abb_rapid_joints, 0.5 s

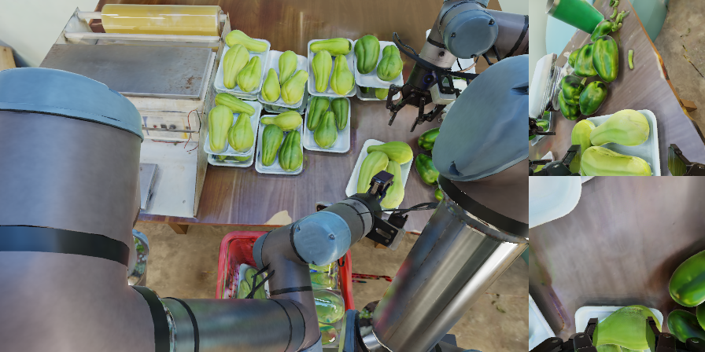R joints 76 -60 84 -92 -88 -174, 581 -300 86, -36 13 -92, -34 -94 0, 52. L joints 11 -69 131 -196 -66 -130, 348 -216 108, 53 -54 -66, -65 25 -72, 87. Camera 74 2 752, 44 8 -89, 9 -100 -5
T_ROB_R: MoveAbsJ [75.9,-59.9,84.0,-92.0,-87.7,-173.8], vmax, fine, tool0;
T_ROB_R: g_MoveTo 52.5;
T_ROB_L: MoveAbsJ [11.0,-68.7,130.9,-196.0,-66.0,-129.6], vmax, fine, tool0;
T_ROB_L: g_MoveTo 87.4;

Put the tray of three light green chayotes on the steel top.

T_ROB_R: MoveAbsJ [75.7,-58.4,86.8,-96.3,-87.6,-173.5], vmax, fine, tool0;
T_ROB_L: MoveAbsJ [10.9,-63.3,132.0,-203.2,-66.3,-129.3], vmax, fine, tool0;
